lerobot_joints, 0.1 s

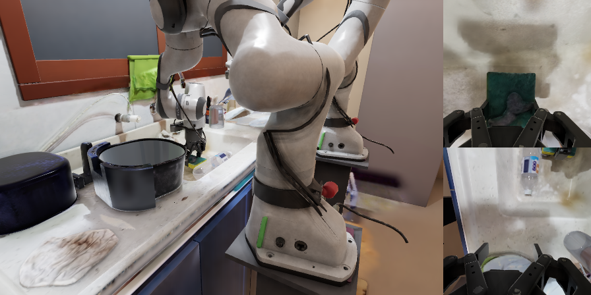R joints -7 -19 8 -158 -8 138 -84, 372 -321 162, 0 -14 -99, 100 1 -1, 81. L joints -16 49 -19 -106 40 154 -57, 516 -64 -72, 10 -1 -99, -14 -99 0, 70. Camera -123 747 384, 48 -80 -35, -86 -51 -1
{"right_j1.pos": -6.6, "right_j2.pos": -19.2, "right_j3.pos": 8.3, "right_j4.pos": -158.4, "right_j5.pos": -8.1, "right_j6.pos": 138.4, "right_j7.pos": -83.8, "right_grip.pos": 91, "left_j1.pos": -15.7, "left_j2.pos": 49.2, "left_j3.pos": -19.2, "left_j4.pos": -106.1, "left_j5.pos": 40.0, "left_j6.pos": 153.7, "left_j7.pos": -57.0, "left_grip.pos": 80}

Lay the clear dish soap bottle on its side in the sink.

{"right_j1.pos": -6.6, "right_j2.pos": -19.2, "right_j3.pos": 8.3, "right_j4.pos": -158.4, "right_j5.pos": -8.1, "right_j6.pos": 138.4, "right_j7.pos": -83.8, "right_grip.pos": 92, "left_j1.pos": -16.3, "left_j2.pos": 50.2, "left_j3.pos": -18.3, "left_j4.pos": -104.5, "left_j5.pos": 40.6, "left_j6.pos": 154.4, "left_j7.pos": -56.9, "left_grip.pos": 34}
